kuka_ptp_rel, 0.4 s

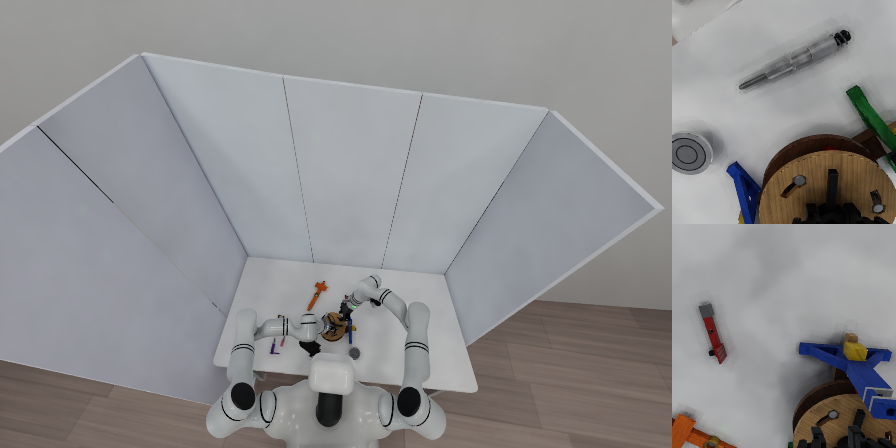R joints 70 92 -136 -52 -84 -67 -63, 383 -38 123, -4 34 -94, -99 -12 -1, 28. L joints -62 -99 146 91 135 65 -56, 344 11 93, 29 -20 -93, 55 83 0, 27. Camera -51 -41 1334, 63 2 -77, 2 -100 -2

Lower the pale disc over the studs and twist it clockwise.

R: PTP_REL {A1 -1.44, A2 1.84, A3 -1.44, A4 -0.58, A5 -1.85, A6 3.11, A7 3.97}
R: GRIP(27.0)
L: PTP_REL {A1 0.50, A2 -0.52, A3 0.52, A4 -0.94, A5 0.59, A6 -0.84, A7 0.26}
L: GRIP(0.0)
